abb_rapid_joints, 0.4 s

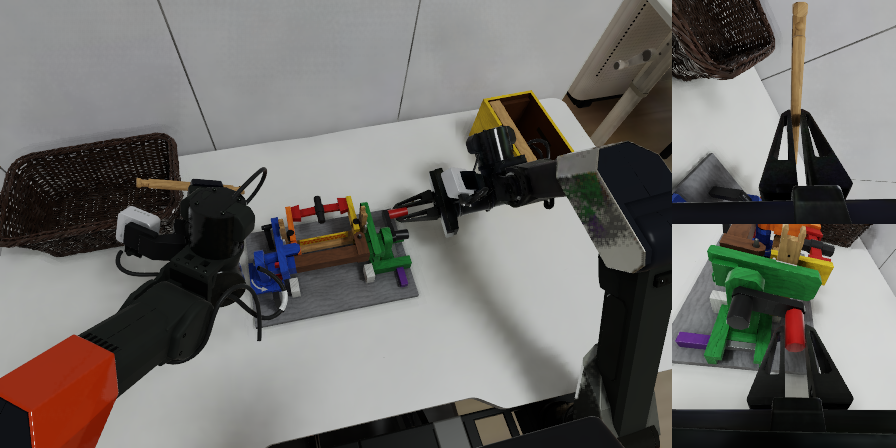R joints 4 129 -66 1 74 -73, 383 -147 75, 9 96 -25, 97 -2 24, 15. L joints -35 107 -61 -17 44 -82, 421 169 186, 94 18 -30, 35 -41 84, 7. Camera 43 44 671, 49 -11 -86, -22 -98 0
T_ROB_R: MoveAbsJ [3.8,128.6,-66.5,0.7,74.3,-72.8], vmax, fine, tool0;
T_ROB_R: g_MoveTo 15.3;
T_ROB_L: MoveAbsJ [-35.4,107.3,-61.4,-16.9,43.6,-81.9], vmax, fine, tool0;
T_ROB_L: g_MoveTo 6.9;

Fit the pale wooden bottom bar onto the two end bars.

T_ROB_R: g_MoveTo 0.0;
T_ROB_L: MoveAbsJ [-52.7,112.3,-54.4,-41.6,55.3,-92.6], vmax, fine, tool0;
T_ROB_L: g_MoveTo 0.0;
